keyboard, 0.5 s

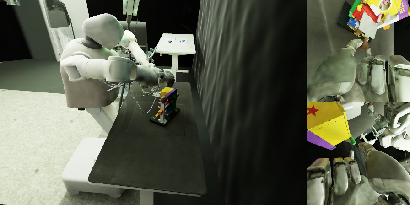R 91 566 1174, 2 78 62, -100 5 -3, 29, tips -52 -76 196, -49 -112 195, -28 -79 96, -7 -84 89, 10 -90 78. L -23 670 1213, 58 47 -66, -75 -1 -66, 23, tips -42 78 193, -41 109 193, -25 77 97, -6 79 93, 13 85 83. Camera 816, 0 53 85, 100 0 0

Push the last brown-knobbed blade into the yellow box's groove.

R> z2 L> d5 s4 x23
